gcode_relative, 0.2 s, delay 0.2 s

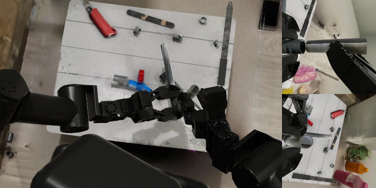R 354 -108 266, 57 35 -74, 45 -89 -7, 24. L 344 -87 169, 42 -81 -42, -88 -48 3, 30. Camera 148 -17 1330, 16 4 -99, 27 -96 0

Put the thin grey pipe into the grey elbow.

T1 G91 G1 X-1.4 Y1.7 Z-5.0 A0.0 B0.0 C0.0 S0.0
T2 G91 G1 X0.0 Y0.0 Z0.0 A0.0 B0.0 C0.0 S0.3
